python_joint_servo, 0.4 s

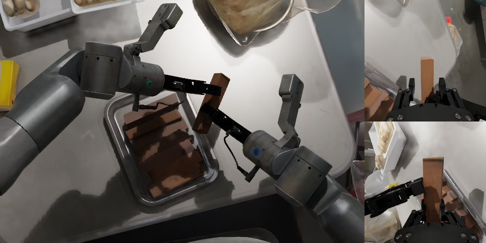R joints -9 29 -27 -112 97 12 -37, 407 -78 134, 66 45 -61, -33 -56 -76, 21. L joints -63 21 88 -67 -116 46 4, 450 -72 151, 0 -70 -72, -39 -66 64, 41. Camera 125 20 1210, 25 -4 -97, -14 -99 0
right.servo_j([-0.151, 0.499, -0.473, -1.955, 1.698, 0.201, -0.639])
right.gripper.move(0.021)
left.servo_j([-1.107, 0.367, 1.531, -1.175, -2.021, 0.810, 0.068])
left.gripper.move(0.041)

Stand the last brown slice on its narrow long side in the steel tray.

right.servo_j([-0.151, 0.500, -0.473, -1.954, 1.698, 0.201, -0.639])
right.gripper.move(0.018)
left.servo_j([-1.092, 0.321, 1.539, -1.131, -2.015, 0.799, 0.072])
left.gripper.move(0.012)
